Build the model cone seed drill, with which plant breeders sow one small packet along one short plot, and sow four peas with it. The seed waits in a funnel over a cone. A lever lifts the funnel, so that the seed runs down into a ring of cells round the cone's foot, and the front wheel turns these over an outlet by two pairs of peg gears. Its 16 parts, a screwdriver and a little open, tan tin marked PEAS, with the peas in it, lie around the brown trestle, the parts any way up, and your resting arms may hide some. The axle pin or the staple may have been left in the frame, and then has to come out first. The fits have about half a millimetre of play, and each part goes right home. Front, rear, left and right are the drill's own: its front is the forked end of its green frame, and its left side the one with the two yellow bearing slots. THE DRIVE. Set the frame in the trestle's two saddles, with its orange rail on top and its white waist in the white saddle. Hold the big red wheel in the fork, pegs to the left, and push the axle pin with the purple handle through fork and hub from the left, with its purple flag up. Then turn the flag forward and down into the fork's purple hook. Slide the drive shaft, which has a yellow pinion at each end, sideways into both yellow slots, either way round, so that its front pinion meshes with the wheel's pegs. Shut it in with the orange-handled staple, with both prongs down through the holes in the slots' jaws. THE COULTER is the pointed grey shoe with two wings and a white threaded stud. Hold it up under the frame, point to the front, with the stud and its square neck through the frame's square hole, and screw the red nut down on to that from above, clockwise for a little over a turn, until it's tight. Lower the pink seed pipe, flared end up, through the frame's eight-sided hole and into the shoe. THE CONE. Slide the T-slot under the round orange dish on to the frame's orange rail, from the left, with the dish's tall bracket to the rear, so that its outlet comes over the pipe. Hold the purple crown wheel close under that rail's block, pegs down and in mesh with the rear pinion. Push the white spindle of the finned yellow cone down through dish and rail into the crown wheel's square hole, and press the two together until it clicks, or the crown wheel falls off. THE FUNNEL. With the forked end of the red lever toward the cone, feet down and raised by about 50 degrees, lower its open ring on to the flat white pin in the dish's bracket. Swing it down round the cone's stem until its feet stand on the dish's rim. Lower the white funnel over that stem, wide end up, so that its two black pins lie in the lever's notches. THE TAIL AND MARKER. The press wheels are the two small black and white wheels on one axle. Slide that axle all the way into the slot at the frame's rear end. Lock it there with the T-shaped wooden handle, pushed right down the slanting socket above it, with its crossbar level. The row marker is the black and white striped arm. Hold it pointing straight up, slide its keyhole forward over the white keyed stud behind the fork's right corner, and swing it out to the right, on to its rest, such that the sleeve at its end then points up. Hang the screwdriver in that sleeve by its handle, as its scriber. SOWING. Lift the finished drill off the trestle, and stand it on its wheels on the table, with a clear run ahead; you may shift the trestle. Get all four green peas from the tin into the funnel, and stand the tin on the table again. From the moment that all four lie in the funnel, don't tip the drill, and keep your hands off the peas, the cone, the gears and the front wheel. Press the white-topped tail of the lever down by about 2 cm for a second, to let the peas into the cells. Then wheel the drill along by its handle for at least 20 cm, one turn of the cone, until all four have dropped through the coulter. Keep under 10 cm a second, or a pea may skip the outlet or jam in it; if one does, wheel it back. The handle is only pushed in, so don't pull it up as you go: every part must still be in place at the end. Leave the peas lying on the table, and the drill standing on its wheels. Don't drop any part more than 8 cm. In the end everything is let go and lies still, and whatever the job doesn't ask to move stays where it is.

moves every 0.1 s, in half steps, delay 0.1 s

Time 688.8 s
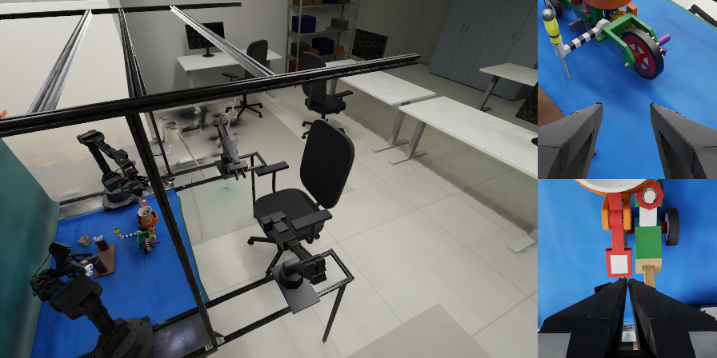C539 R326746511501600500407501462000 L316737411530547583594501465031

R506518520
R504520515
R503520508
R500518504
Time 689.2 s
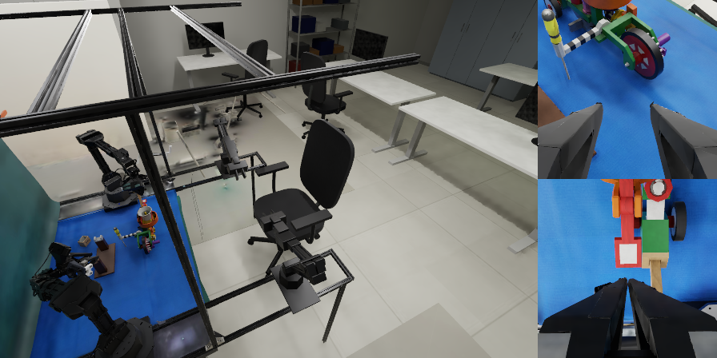C539 R326746514502600500408502461000 L316737411530547583594501465031

R501520503
R501520503
R501520503
R501518503
R501512503
R500508500
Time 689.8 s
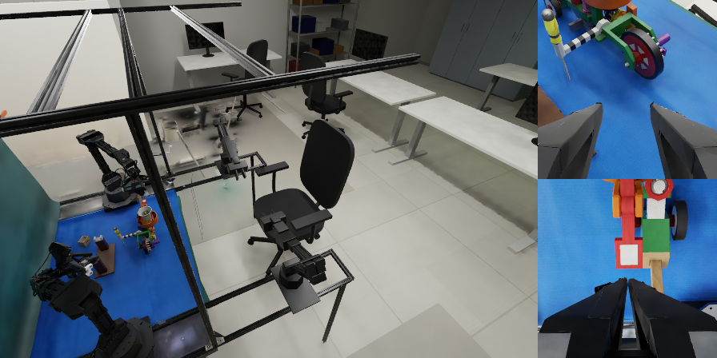C539 R326748514501600501408501461000 L316737411530547583594501465031

R500504500
hold
hold
hold
